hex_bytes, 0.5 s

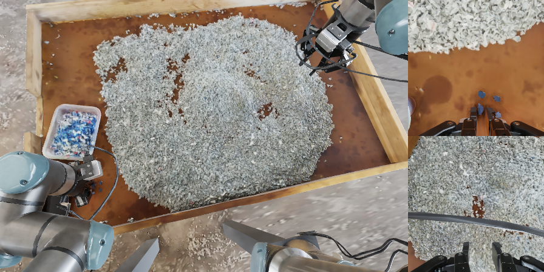R 341 480 371, 0 100 0, -65 0 76, 34. L -299 715 58, -1 100 0, 35 0 -93, 16. Camera 730, 8 95 31, 100 -9 0

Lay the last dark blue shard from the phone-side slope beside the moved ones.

8008008008008008009BD77E7E849F800800800D16
